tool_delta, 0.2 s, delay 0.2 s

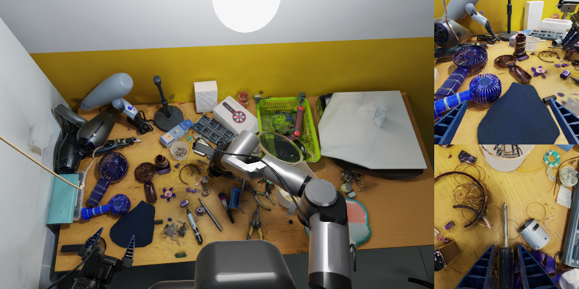R -2 1089 433, -31 92 23, 37 -10 92, 29. L -306 1007 157, 21 28 93, 97 0 -22, 101. Camera 1111, 1 90 43, 100 -1 0

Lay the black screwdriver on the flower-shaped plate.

R496499506500500500471
